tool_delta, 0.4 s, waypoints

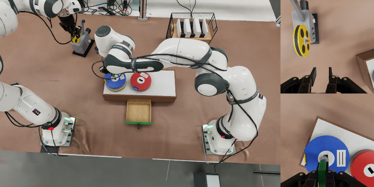R -159 889 521, 0 100 0, 93 0 36, 14. L -399 819 749, 0 100 -1, 93 0 -37, 32. Camera 1116, 1 92 40, 100 -1 0

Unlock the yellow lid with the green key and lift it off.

R500502498500500500487 L500500500500500500499
